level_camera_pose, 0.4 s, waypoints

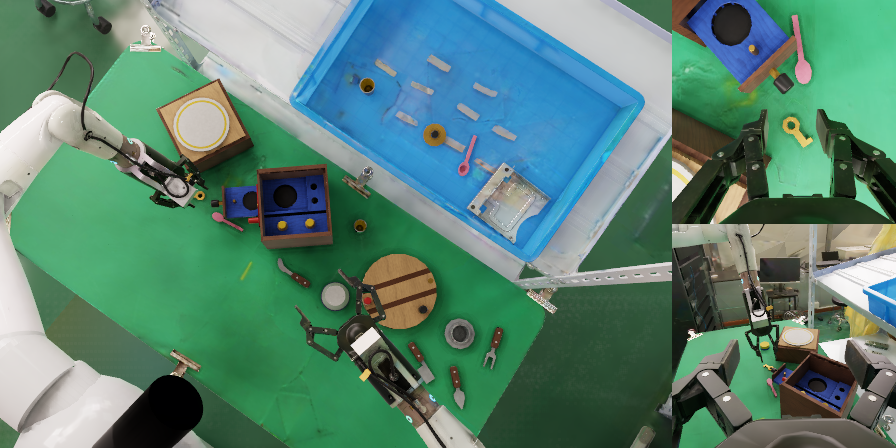R -35 1161 79, -65 11 76, 76 1 65, 93. L -318 1470 307, 37 92 -14, -60 11 -79, 45. Camera 1539, 0 99 16, 100 0 0
R491790270435511576576501565093 L421867327537592486440511421045

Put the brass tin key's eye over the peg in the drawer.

L420869328521597490416513447051
